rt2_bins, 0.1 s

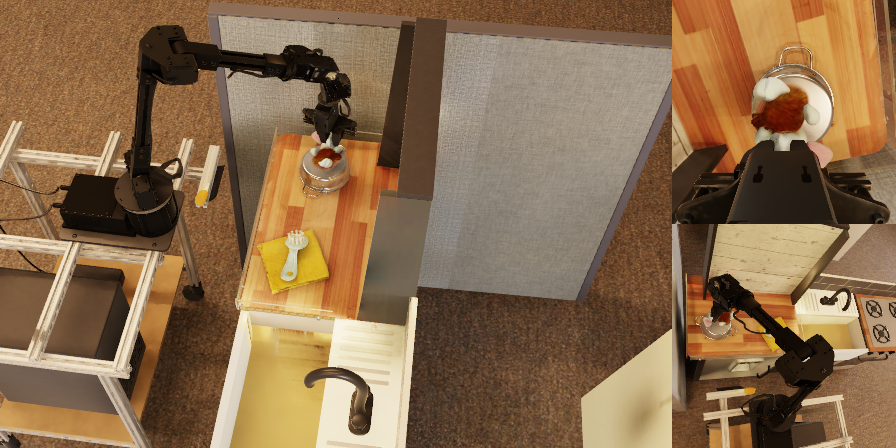R 298 164 88, 4 0 -100, -97 24 -4, 12. Camera 449 -798 1209, -8 57 -82, 99 15 0

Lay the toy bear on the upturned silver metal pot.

0 128 128 126 128 128 128 255
